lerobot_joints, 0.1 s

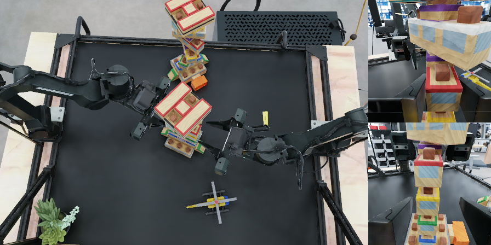R joints 19 87 27 49 37 6, -20 -63 163, 33 93 -15, 94 -33 1, 56. L joints 15 90 37 43 37 7, 5 27 193, -39 -91 -14, -92 39 0, 31. Camera -223 -13 959, 28 2 -96, 5 -100 0
{"right_j1.pos": 18.6, "right_j2.pos": 87.3, "right_j3.pos": 27.0, "right_j4.pos": 49.0, "right_j5.pos": 37.1, "right_j6.pos": 6.3, "right_grip.pos": 71, "left_j1.pos": 15.0, "left_j2.pos": 90.3, "left_j3.pos": 37.4, "left_j4.pos": 42.9, "left_j5.pos": 36.8, "left_j6.pos": 6.8, "left_grip.pos": 39}

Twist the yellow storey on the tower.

{"right_j1.pos": 21.8, "right_j2.pos": 93.3, "right_j3.pos": 28.4, "right_j4.pos": 53.0, "right_j5.pos": 43.3, "right_j6.pos": 8.2, "right_grip.pos": 72, "left_j1.pos": 15.0, "left_j2.pos": 90.3, "left_j3.pos": 37.4, "left_j4.pos": 42.9, "left_j5.pos": 36.8, "left_j6.pos": 6.8, "left_grip.pos": 0}
